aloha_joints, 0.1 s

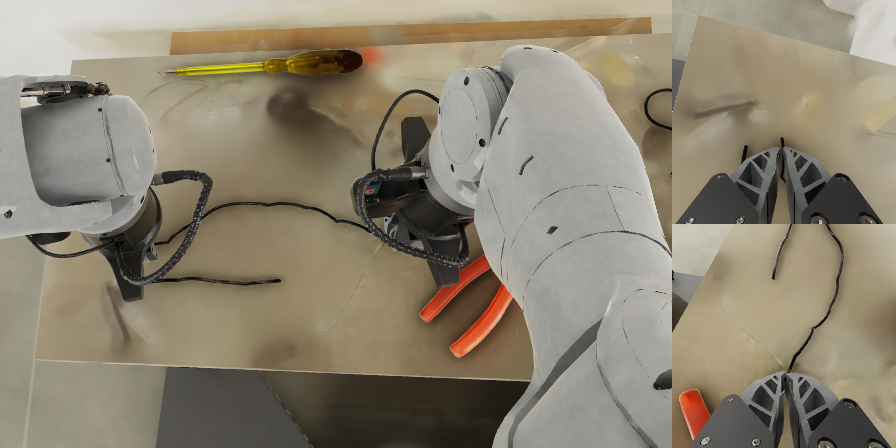R joints -59 -78 37 -32 -21 -17 52, 350 -73 14, -12 48 -87, 97 23 0, 3. L joints 31 -74 39 -55 126 -44 17, 333 179 15, -6 20 -98, 97 25 0, 2. Camera 153 -197 867, 23 21 -95, 6 -98 -20
[0.543, -1.292, 0.684, -0.952, 2.203, -0.774, 0.304, 0.02, -1.035, -1.364, 0.642, -0.561, -0.369, -0.291, 0.901, 0.04]

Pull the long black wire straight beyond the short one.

[0.489, -1.370, 0.833, -0.957, 2.253, -0.679, 0.351, 0.00, -1.008, -1.344, 0.619, -0.510, -0.390, -0.399, 0.918, 0.00]
